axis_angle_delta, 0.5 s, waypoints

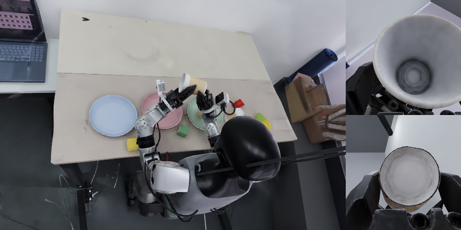R 297 -14 264, 29 56 77, 95 -24 -18, 56. L 306 12 261, 41 -72 56, -67 18 72, 73. Camera -80 304 806, 42 -32 -85, -14 -95 29

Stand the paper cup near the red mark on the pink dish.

right position: -0.1 0.0 0.0; rotation: 0.02 0.18 0.98 0.1; gripper: 5.4
left position: -0.2 -0.3 0.5; rotation: 0.04 -0.02 1.00 2.2; gripper: 7.2
